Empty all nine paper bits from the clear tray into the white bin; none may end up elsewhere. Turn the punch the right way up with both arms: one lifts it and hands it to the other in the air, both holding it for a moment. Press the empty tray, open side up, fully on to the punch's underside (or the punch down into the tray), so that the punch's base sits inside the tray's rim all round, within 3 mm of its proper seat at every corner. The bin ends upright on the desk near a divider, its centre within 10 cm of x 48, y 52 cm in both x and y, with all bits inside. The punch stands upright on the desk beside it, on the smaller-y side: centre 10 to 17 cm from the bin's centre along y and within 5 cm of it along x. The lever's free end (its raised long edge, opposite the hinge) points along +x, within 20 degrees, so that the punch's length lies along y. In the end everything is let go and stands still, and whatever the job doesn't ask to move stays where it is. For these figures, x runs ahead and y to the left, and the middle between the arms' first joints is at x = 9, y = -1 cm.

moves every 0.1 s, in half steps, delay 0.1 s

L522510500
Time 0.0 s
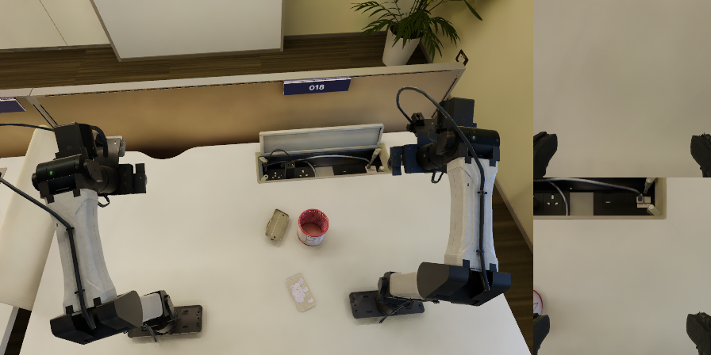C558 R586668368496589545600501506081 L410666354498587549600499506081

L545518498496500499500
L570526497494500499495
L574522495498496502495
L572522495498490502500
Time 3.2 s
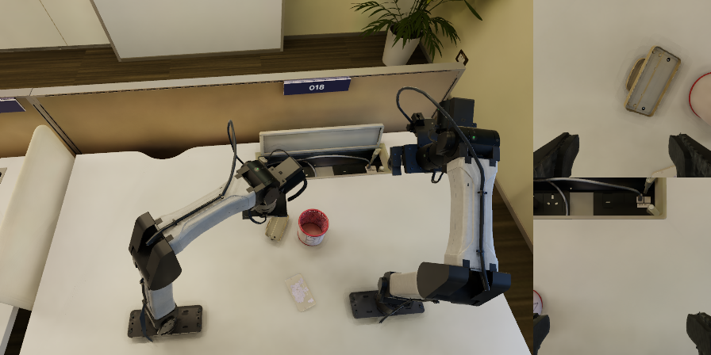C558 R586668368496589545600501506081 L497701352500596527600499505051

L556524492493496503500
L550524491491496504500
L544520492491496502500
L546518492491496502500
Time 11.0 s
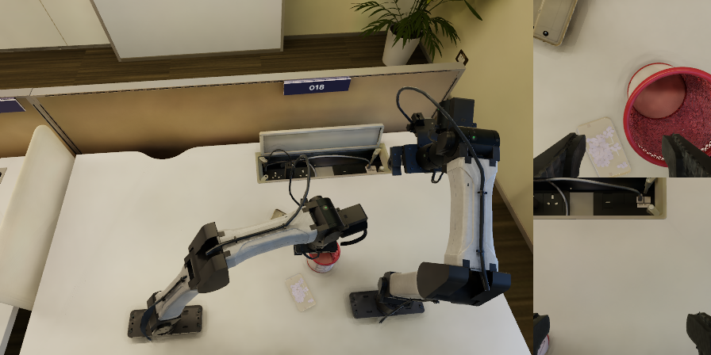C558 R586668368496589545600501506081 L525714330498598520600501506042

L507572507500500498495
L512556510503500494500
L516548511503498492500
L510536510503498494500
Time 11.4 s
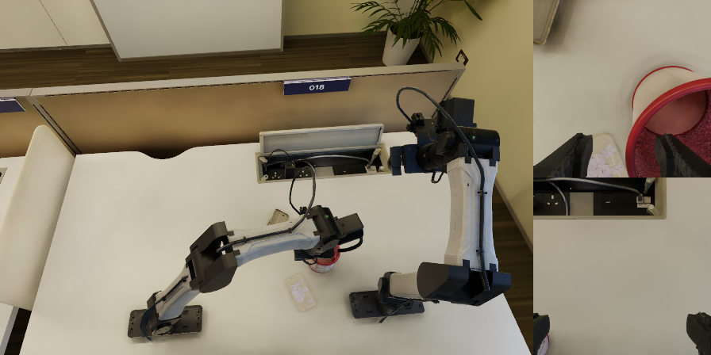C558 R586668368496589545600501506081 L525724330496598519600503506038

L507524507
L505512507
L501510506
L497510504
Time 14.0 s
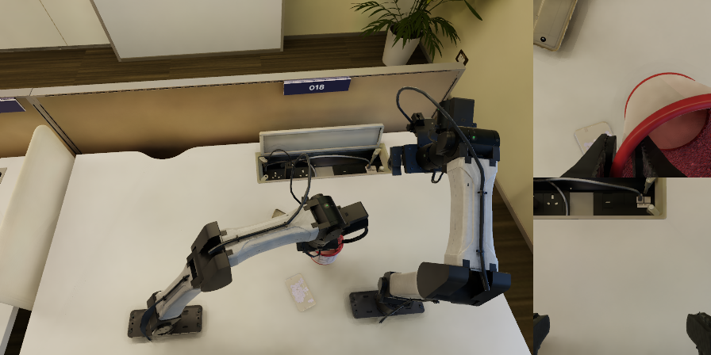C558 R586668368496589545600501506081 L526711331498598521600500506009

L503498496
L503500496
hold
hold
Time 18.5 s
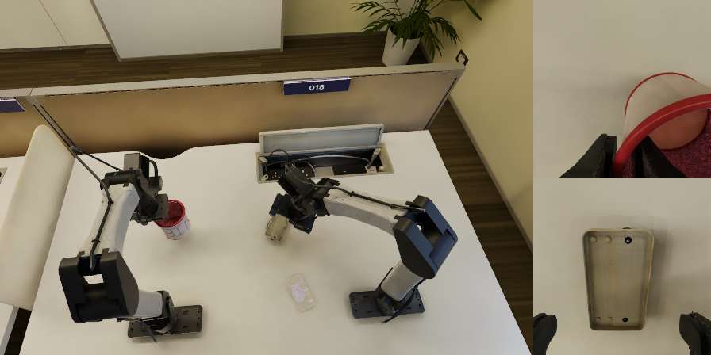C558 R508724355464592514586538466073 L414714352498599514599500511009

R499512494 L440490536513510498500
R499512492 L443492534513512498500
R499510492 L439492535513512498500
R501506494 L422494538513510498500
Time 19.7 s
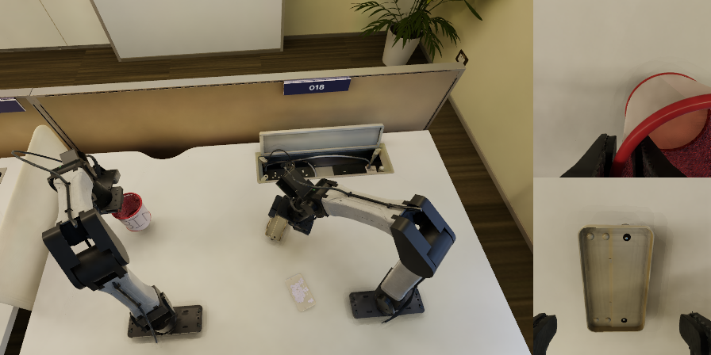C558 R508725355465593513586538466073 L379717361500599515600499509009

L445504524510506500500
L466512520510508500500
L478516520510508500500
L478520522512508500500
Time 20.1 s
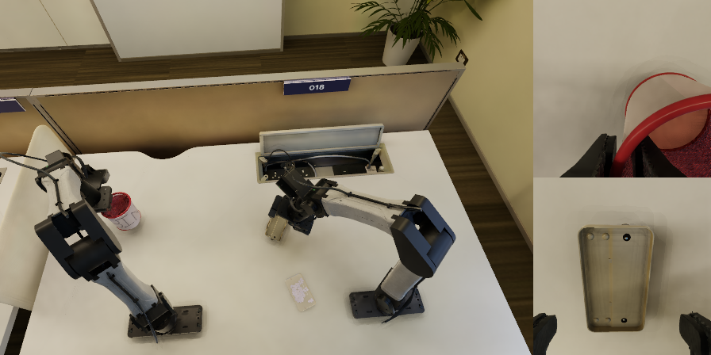C558 R508725355465593513586537466073 L372720362500599515600498509009

L478522522510506502500
L482512519512504502500
L491512517510504500500
L495514513510504500500
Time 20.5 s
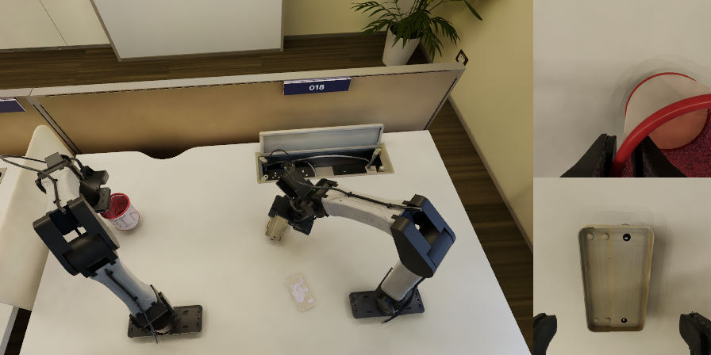C558 R508725355465593513586537466073 L369723363500599516600499508009

L498520510508504499500
L502524509507504497500
L501524508507504497500
L501520508506504499500
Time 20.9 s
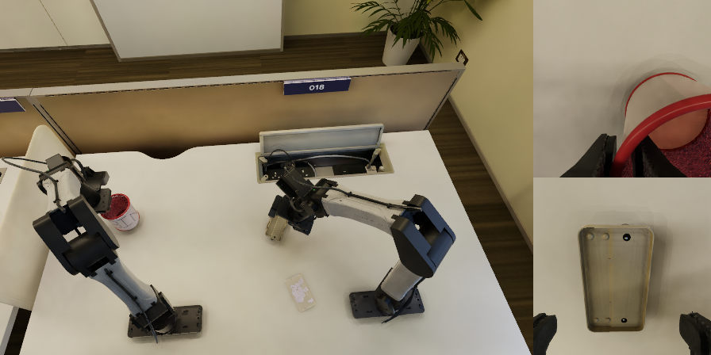C558 R508725355465593513586537466073 L369725364500599516600499508009

L501514506506504499500
L501510506506504499500
L501506508506504499500
L503506507507502497500
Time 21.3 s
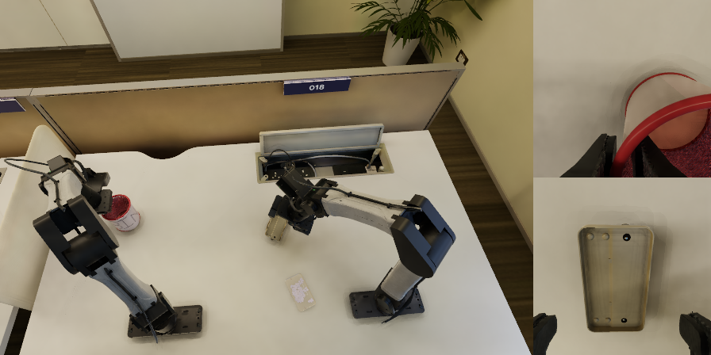C558 R508725355465593513586537466073 L368727364499599517600500507009

L503506505507502497500
L503506505507502497500
L503504505504502499500
L499500506
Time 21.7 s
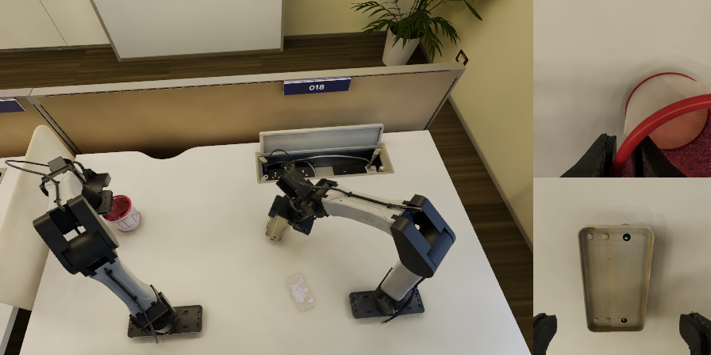C558 R508725355465593513586537466073 L369728364500598518600498507009

L499498506
hold
hold
hold
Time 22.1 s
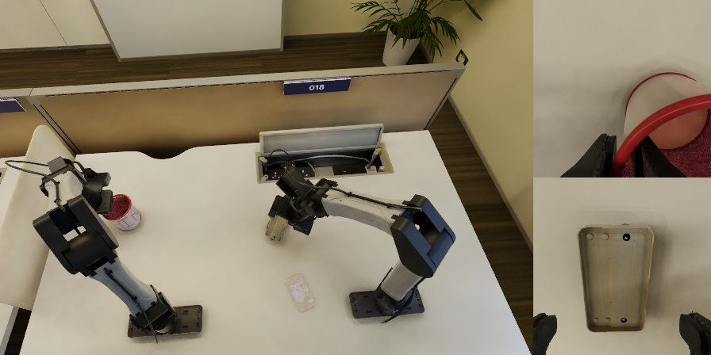C558 R508725355465593513586537466073 L369728365500598519600498507009

hold
R498510512 L500498498500500500528
R498520524 L500498498500500500528
R492530531 L500498498500500500518
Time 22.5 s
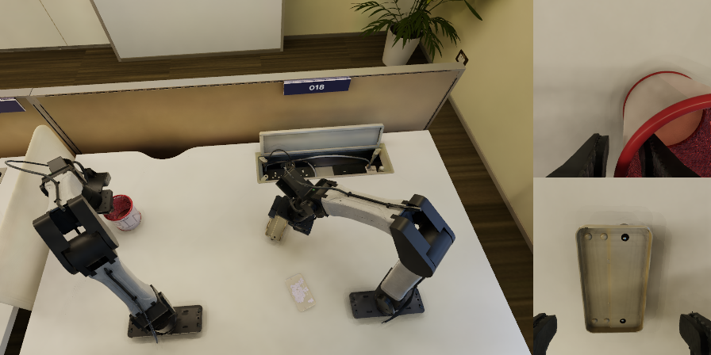C558 R508727355466593511587535465073 L369728365500598519600498507035

R485530538
R478524532505498505495 L500480498
R473520527507496507495 L500462498
R471516525509496508500 L500432498
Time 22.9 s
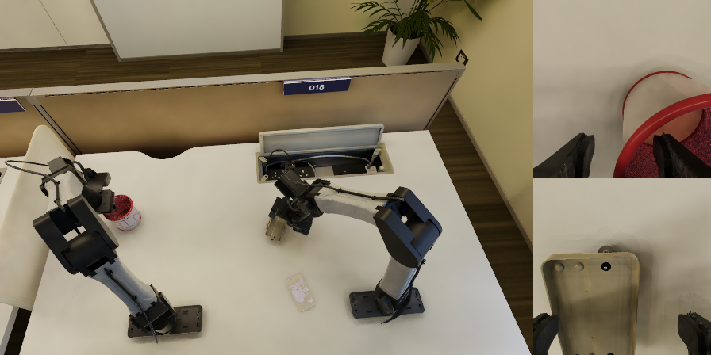C558 R508734357469595509587532464068 L369727364501598519600498506035

R471514523509498508500 L498406502
R476508518507498507500 L498406502
R485506514506498503500 L503418494
R492506511 L506444489
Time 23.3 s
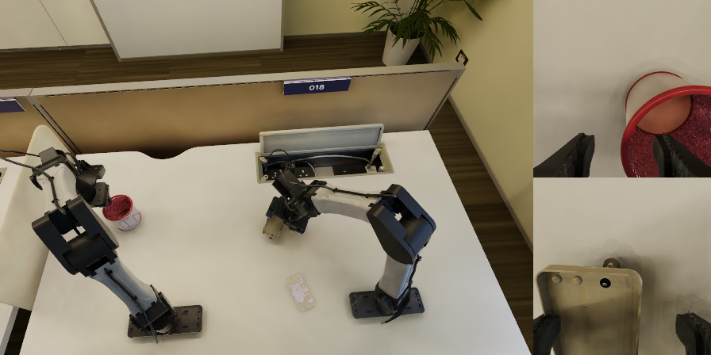C558 R505735359465593511586536465068 L368718366500598520600499506035

R497506508 L508462489
R497506508 L505472493
R497506508 L501472496
R499506506 L498472500
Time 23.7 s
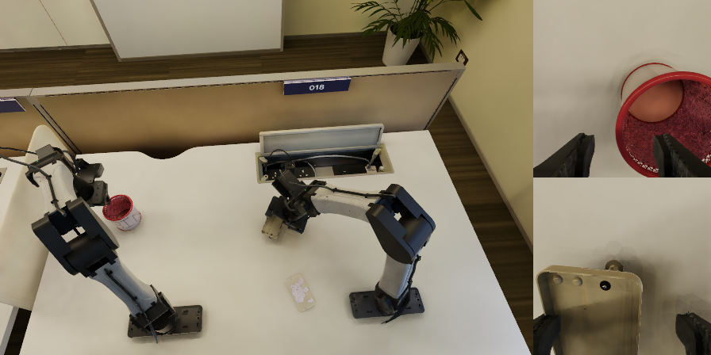C558 R505736360464593512586538465068 L369716365502598517600497507035

R501504504 L498472502506500503500
R504504503500500498460 L497474504506500503500
R504504503500500498460 L498482502
R511508496499500494460 L500492500
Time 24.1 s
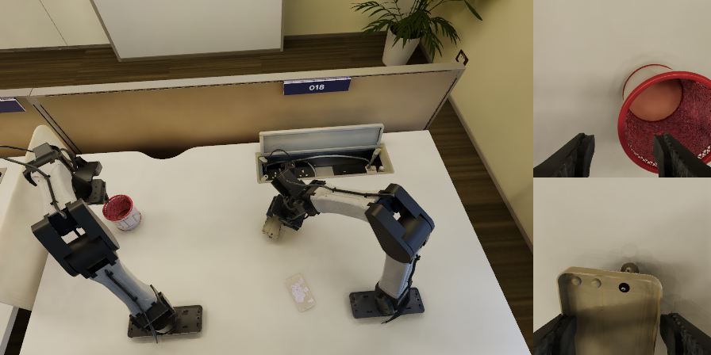C558 R503735361463592514585540466039 L368713365501598519600498507035

R512510492497500493471
R507502495498500498482
R500496498
R501480496
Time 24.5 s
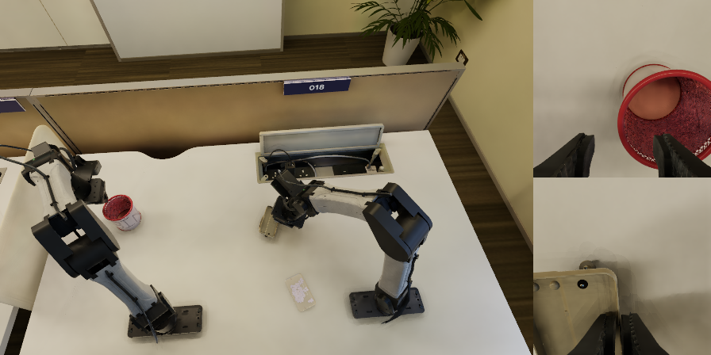C558 R505737361466593513587537466003 L369712365501598520600498506035

R501466496
R500450498
R498440500
R496434501503500507499
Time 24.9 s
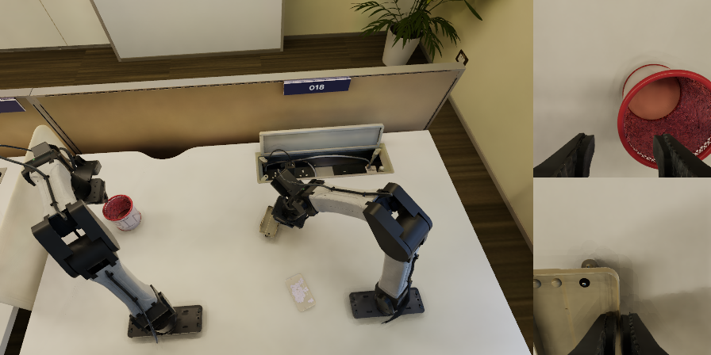C558 R506736359469595510588532465002 L369712365501598520600498506035

R489430506504500509499
R479426512508500514499
R472422519511500516499
R472420521513500519499
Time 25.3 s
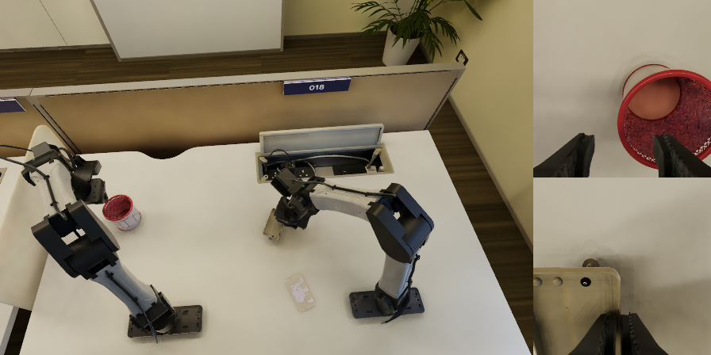C558 R508734358473596507589527464002 L369712365501598520600498506035

R472422521513500519499
R472422521513500519499
R470428521513500519499
R470434521515500519499
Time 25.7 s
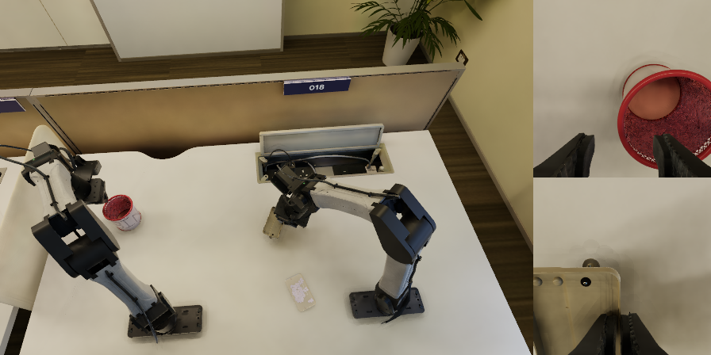C558 R508732358474596507589527464002 L369712365501598520600498506035

R472438521515500519499
R470438521514500521499
R470440521512500521499
R470440521512500521499
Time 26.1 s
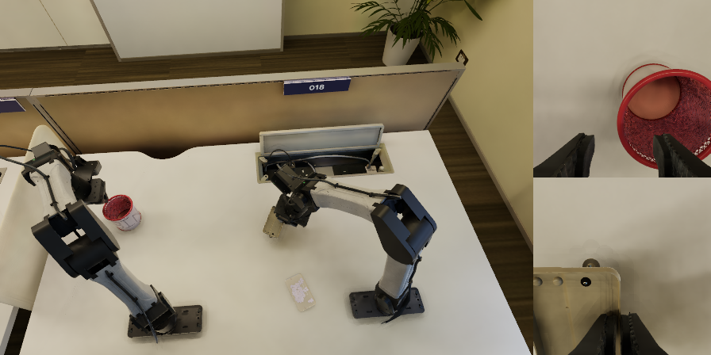C558 R508730358473596507589528464002 L369712365501598520600498506035

R472446519511500518499
R477462514508500514499
R484484507504500509499
R491500502
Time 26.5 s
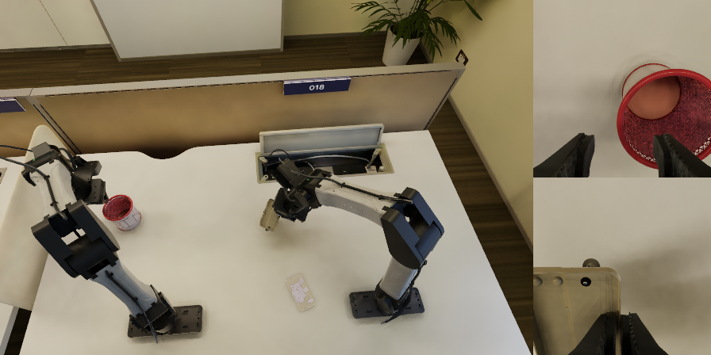C558 R506724360467594513587535466002 L369712365501598520600498506035

R496504501
R498504500
R502506498
R502506498
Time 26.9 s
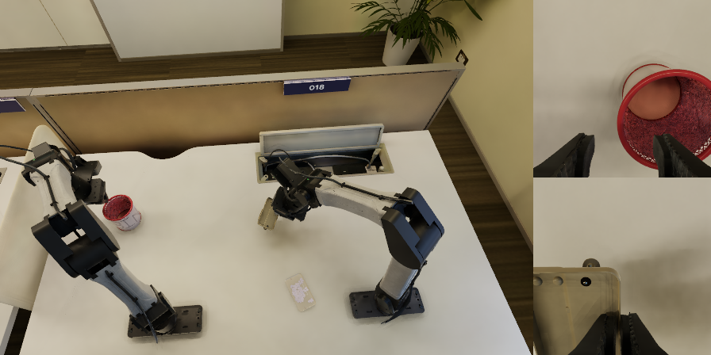C558 R504723361465593513586537466002 L369712365501598520600498506036

R504506499
R505506497
R505506497
R503506496
R502504498
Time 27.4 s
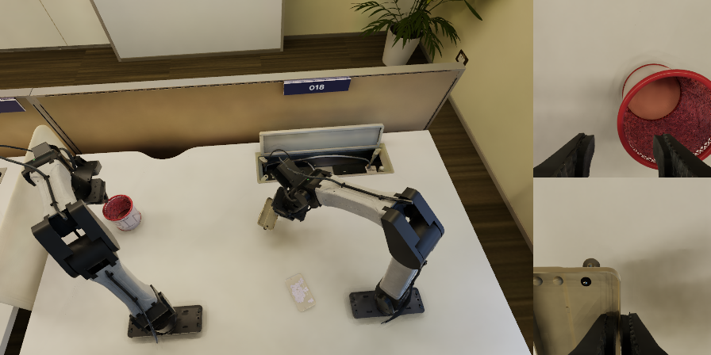C558 R505723361465593513586537466002 L369712365501598520600498506036

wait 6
R502520498
R502536498
R500554500
R497562504
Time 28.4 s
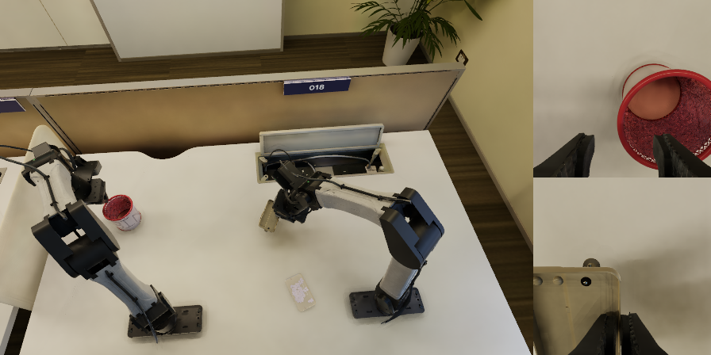C558 R506727359466593512587536466002 L369712365501598520600498506036

R492554509
R492544509
R490530510
R490524508
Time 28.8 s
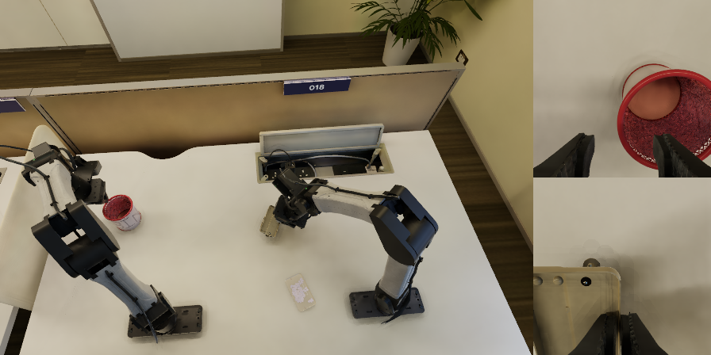C558 R506734359466593512587536466002 L369712365501598520600498506036

R493520507
R495516503
R497512504
R498512502
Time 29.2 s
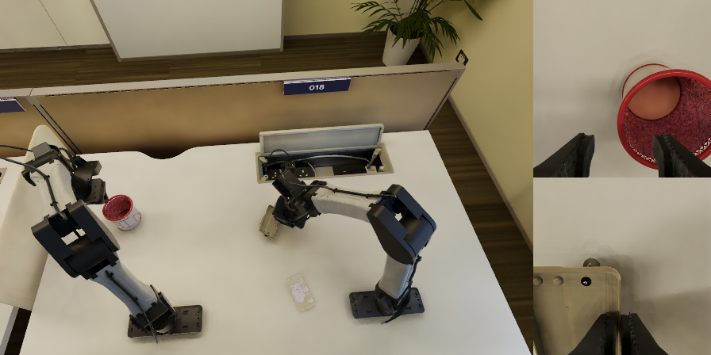C558 R505735360465593513586538466002 L369712365501598520600498506036

R500512502498500498519
R500512500498500498519
R500510500498500498514
R502510498
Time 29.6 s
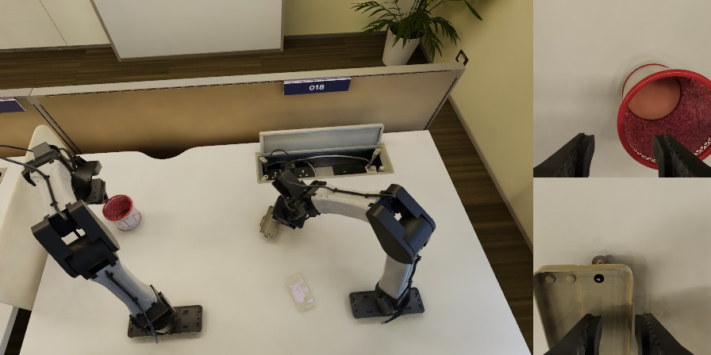C558 R504735360464592514586539467019 L369712365501598520600498506036

R507502497496500497516
R509490498498500498516
R505480497498500498524
R502470498498500498516
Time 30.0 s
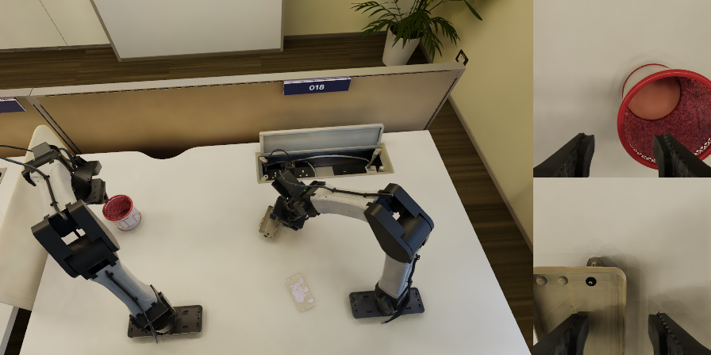C558 R505736360465593512586537466043 L369712365501598520600498506036

R493460505500502498524
R484450509502502500516
R482452509500504500520
R486458508500502498512
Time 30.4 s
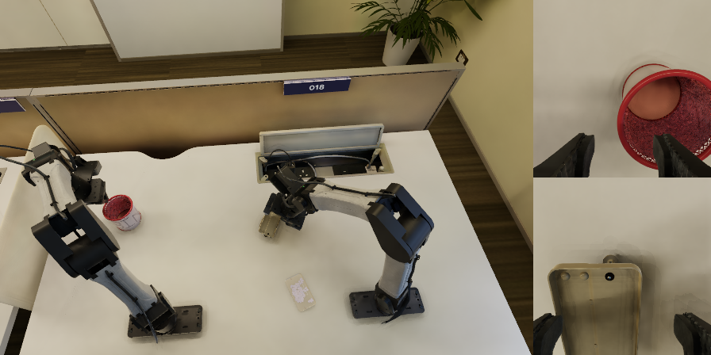C558 R502731362464592513586538465072 L369712365501598520600498506036

R494472499499502496506
R501486494
R506496491497500493500
R505498493
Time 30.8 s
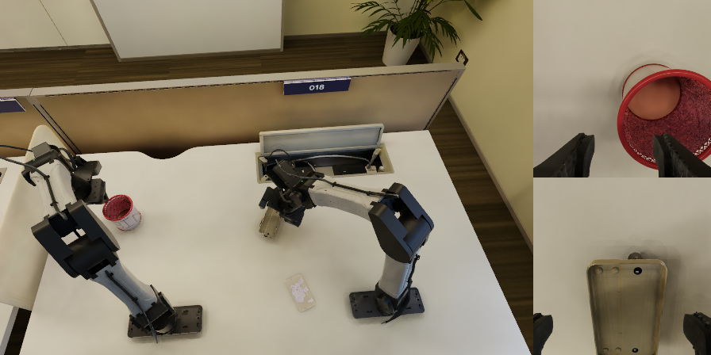C558 R501728363464592513585538464077 L369712365501598520600498506036

R503496494
R501496496
R500496498
hold
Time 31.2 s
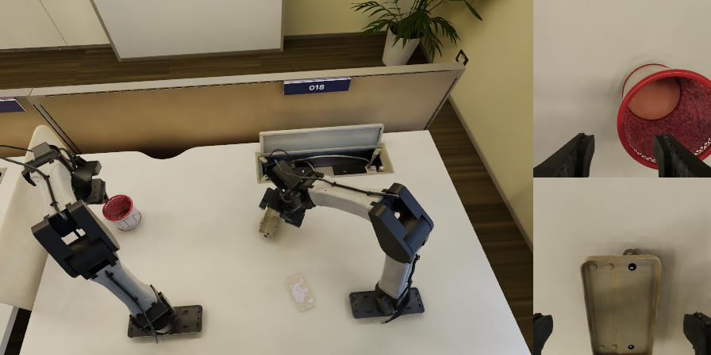C558 R501728362465593513586537464077 L369712365501598520600498506036

hold
hold
hold
hold
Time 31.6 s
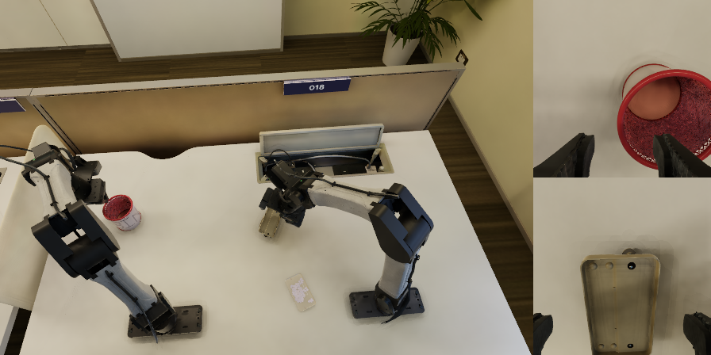C558 R502728362466593513586536464077 L369712365501598520600498506036

hold
R496512501500496502500
R493524503500494502500
R493526503500494502500
R491526502502494502500
R490522500502494502500
R490524500502494502500
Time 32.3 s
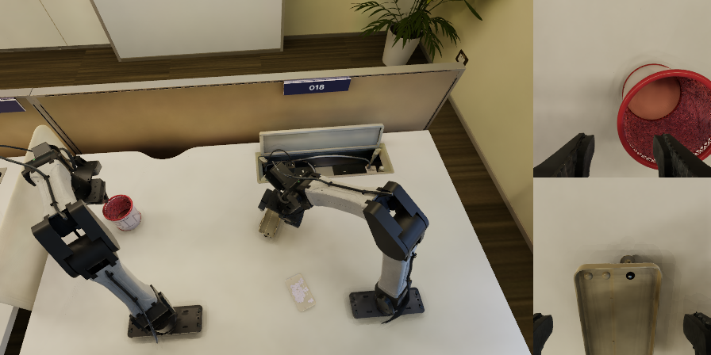C558 R501731363466593513586536465077 L369712365501598520600498506036

R494524499
R494524499500496502495
R494522499502496502495
R494526497
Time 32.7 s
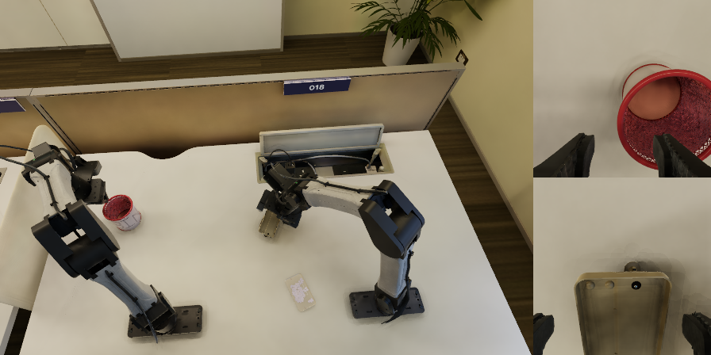C558 R500733364466593513587536465073 L369712365501598520600498506036

R497524495
R499520496
R501514496
R503512494
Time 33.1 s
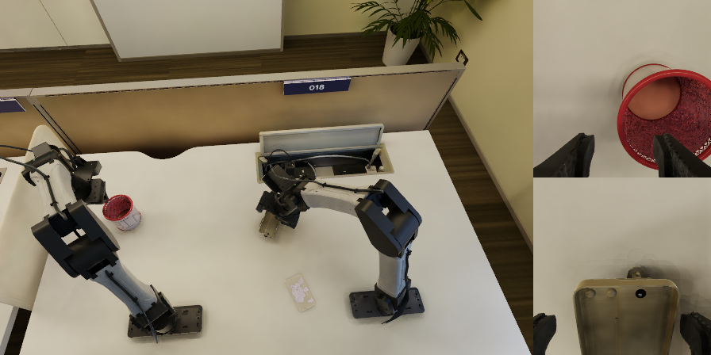C558 R499735364466593513587537466073 L369712365501598520600498506036

R503512494
R503512494
R503510494
R501506496
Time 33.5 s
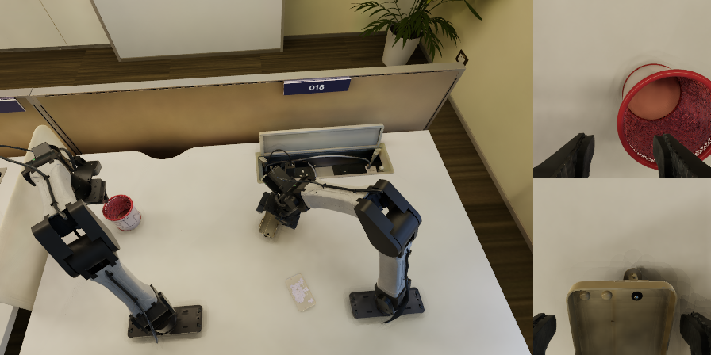C558 R499736363466593513587537466073 L369712365501598520600498506036

hold
hold
hold
hold
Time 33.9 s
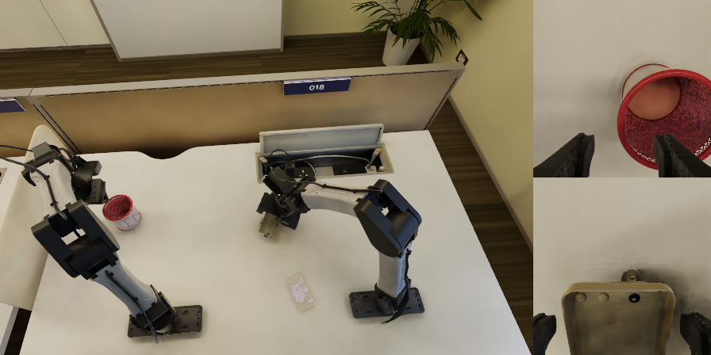C558 R499736363465593513587537467073 L369712365501598520600498506036

hold
hold
R500500500498500500460
R500500500498500500460
R502500500498500500460
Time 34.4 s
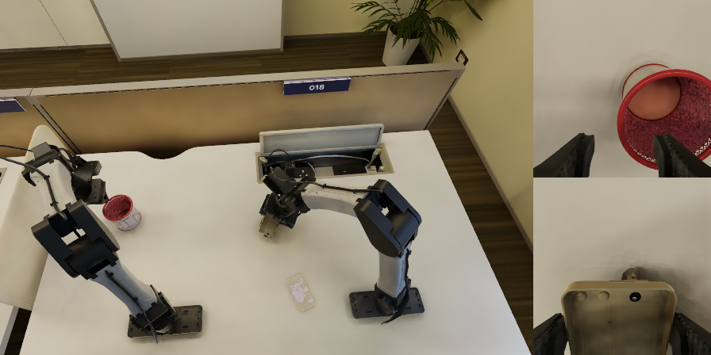C558 R499736363465593512587537467052 L369712365501598520600498506036

R502500500498500500460
R502500500500500500460
R502500500500500500460
R502484500
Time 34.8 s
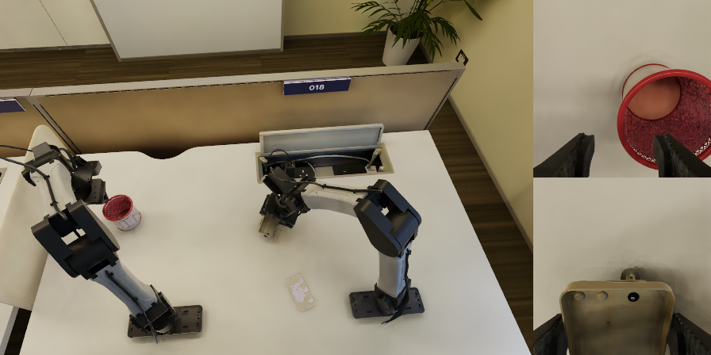C558 R499736363465593512587537467052 L369712365501598520600498506036

R502468500
R502446502
R499424504
R494414509
R492412511507502507490
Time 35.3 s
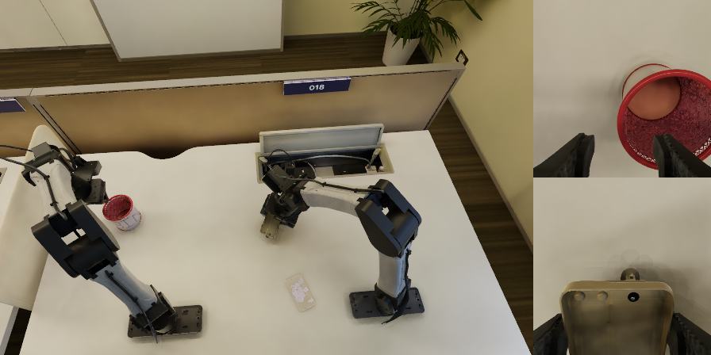C558 R500733362469594509588533466052 L369712365501598520600498506036

R495426507507502507490
R495442507507502507490
R494452509507502507490
R492454511508502510490
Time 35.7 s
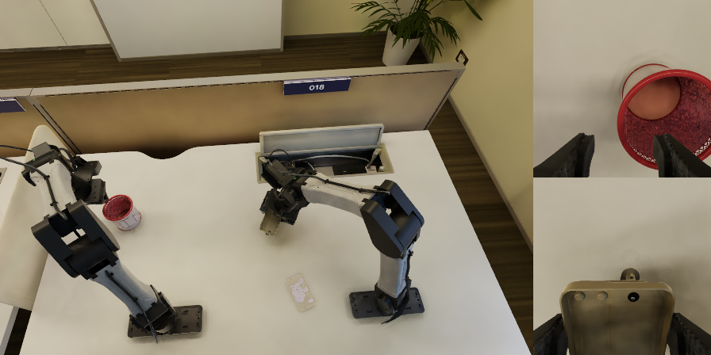C558 R500730362469595508589532466052 L369712365501598520600498506036

R490452512510502510490
R487452514510502510490
R488456512508502510490
R490468510507502507490
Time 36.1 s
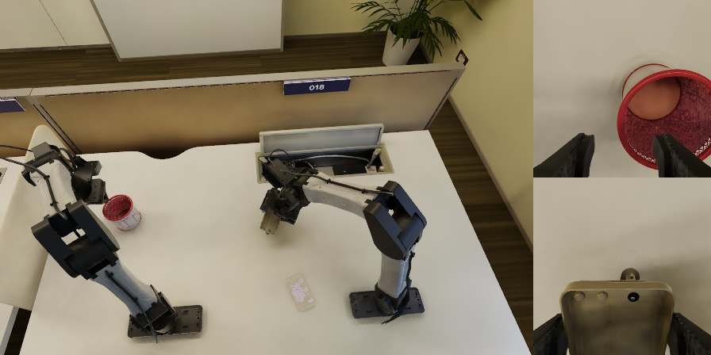C558 R499726363467594511588535467052 L369712365501598520600498506036

R497486506
hold
R500504500
R502504500
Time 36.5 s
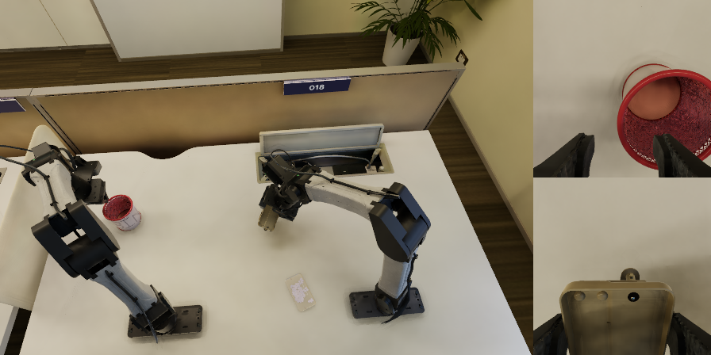C558 R499724363465593512587537467052 L369712365501598520600498506036

R502504500
R500504500
R500504500
R500504500
R502504500
R500504500
R500504500
R500504500
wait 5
R502494502501500506490 L515500497500508498500
R503482507501502514490 L530498491501516496500
R506462511503506527490 L558498482501530492500
R507440516505508540490 L580490476506540489500
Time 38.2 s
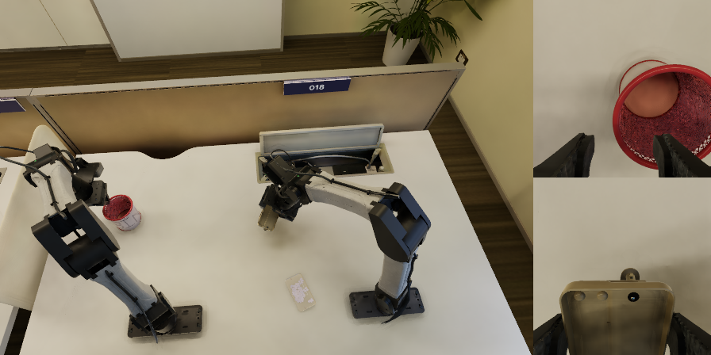C558 R499724363463592512586539466052 L371715363505598517600495502036

R503418525509508550490 L594478475510548488506
R497410530512508555490 L602468478514554488506
R490432521508502544490 L577468488514542490500
R488436518508500544490 L579476482510542488500
